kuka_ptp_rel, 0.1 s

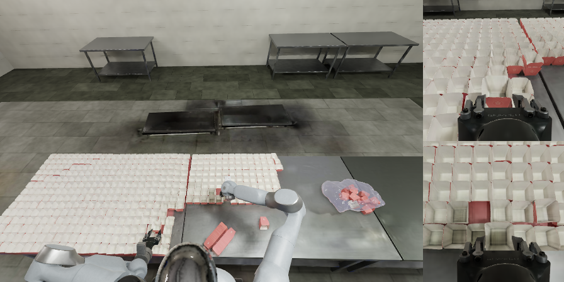R joints 26 63 -93 85 148 -18 46, 587 -128 101, 34 1 -94, 1 -100 -1, 51. L joints 157 11 -45 -128 -70 -35 -52, 350 325 98, 82 1 -57, 0 -100 -1, 51. Camera -47 -65 1322, 70 3 -72, 2 -100 -2

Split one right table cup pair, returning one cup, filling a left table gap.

R: PTP_REL {A1 -0.02, A2 -0.03, A3 0.01, A4 -0.01, A5 -0.05, A6 -0.01, A7 0.00}
R: GRIP(48.8)
L: GRIP(48.6)
